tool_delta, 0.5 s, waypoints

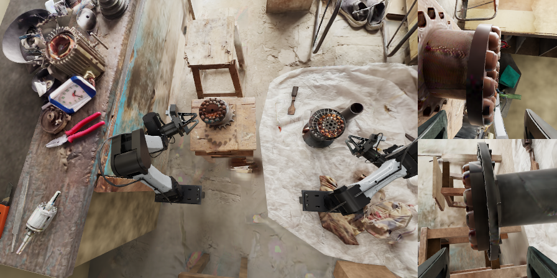R 515 1160 281, -64 15 75, 13 99 -9, 62. L -219 853 331, 89 15 42, 12 -99 9, 61. Camera 945, -17 95 26, 98 18 0

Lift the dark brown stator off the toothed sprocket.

R496493499501499506501 L501502500500500502501
